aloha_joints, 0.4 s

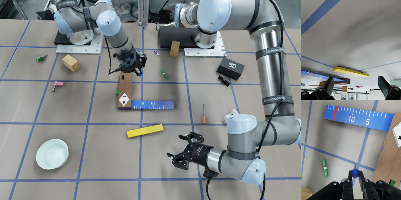R joints 110 -88 130 -138 -72 6, 323 -18 100, -5 34 -94, 26 -90 -34, 17. L joints -86 -143 -60 -104 54 -37, 670 130 65, -44 -62 -64, 81 -58 0, 87. Camera 891 -2 803, -51 5 -86, 1 100 5
[-1.496, -2.489, -1.043, -1.809, 0.941, -0.653, 1.00, 1.927, -1.529, 2.276, -2.413, -1.249, 0.104, 0.19]

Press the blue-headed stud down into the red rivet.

[-1.496, -2.489, -1.043, -1.809, 0.941, -0.653, 1.00, 1.900, -1.500, 2.214, -2.319, -1.239, 0.167, 0.00]
